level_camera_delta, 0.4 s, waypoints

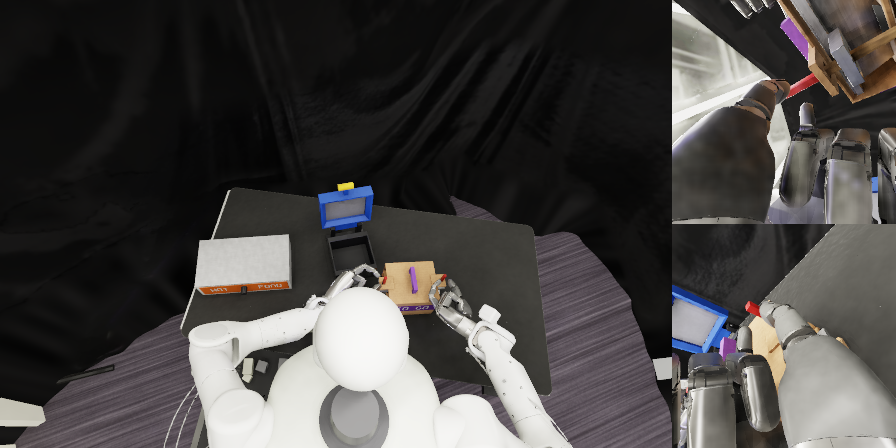R 329 1071 386, 2 1 100, 100 8 -2, 22, tips -40 -82 201, -38 -112 199, -23 -72 106, -6 -78 95, 15 -80 89. L 128 1079 395, 100 2 5, -5 2 100, 22, tips -43 83 197, -41 114 197, -18 76 104, 0 81 93, 21 83 87. Camera 1243, 0 88 48, 100 0 0

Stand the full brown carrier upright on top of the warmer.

R527489459499514495502t500499500i500501500 L466492498518513519512t498495501i498506502r500500500l500500500
